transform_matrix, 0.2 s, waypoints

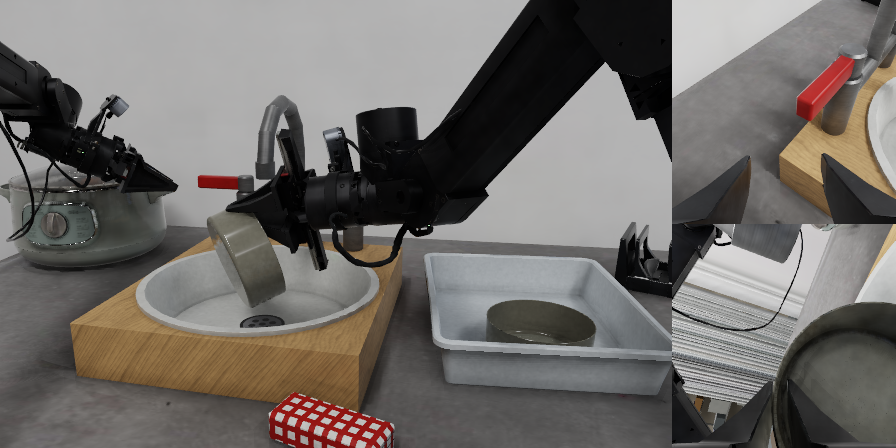R 357 137 164, 4 99 -15, 33 -15 -93, 8. L 564 324 150, 51 -73 -45, -82 -57 0, 41. Camera -215 -75 311, 95 17 -26, 18 -98 0
right matrix: 0.944 0.328 0.044 0.357 0.007 -0.154 0.988 0.137 0.331 -0.932 -0.148 0.164; gripper: 0.008
left matrix: 0.257 -0.819 0.513 0.564 -0.373 -0.574 -0.729 0.324 0.892 -0.004 -0.453 0.150; gripper: 0.041

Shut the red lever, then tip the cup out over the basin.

right matrix: 0.987 0.127 0.097 0.365 -0.096 -0.009 0.995 0.130 0.127 -0.992 0.003 0.171; gripper: 0.000
left matrix: 0.263 -0.823 0.504 0.562 -0.360 -0.568 -0.740 0.322 0.895 0.013 -0.446 0.150; gripper: 0.040
